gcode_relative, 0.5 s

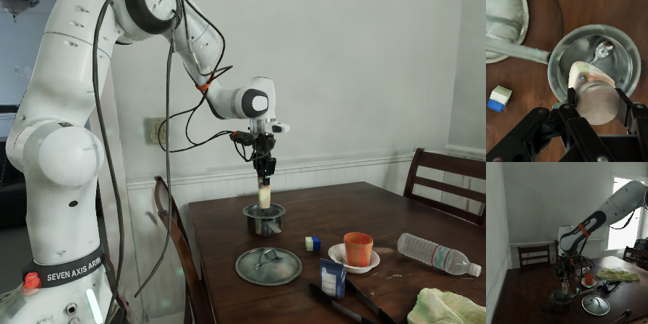R 617 27 197, -1 0 -100, 39 92 0, 43. Camera -127 -606 482, 70 68 -21, 69 -72 -4

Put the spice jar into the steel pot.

G91 G1 X0.7 Y-0.9 Z-47.6 A-0.1 B0.1 C-0.2 S2.8
